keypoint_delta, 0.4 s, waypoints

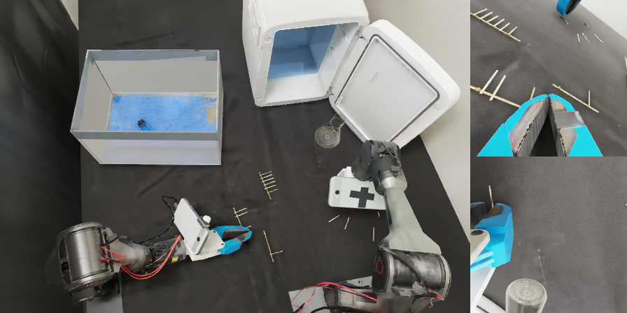R 330 943 260, -1 100 -2, -99 -1 11, 13. L 45 949 126, 84 46 28, 50 -46 -74, 0. Camera 968, 1 93 36, 100 -1 0

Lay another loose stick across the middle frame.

R504506505507500501498500503 L500500500500500500500500500
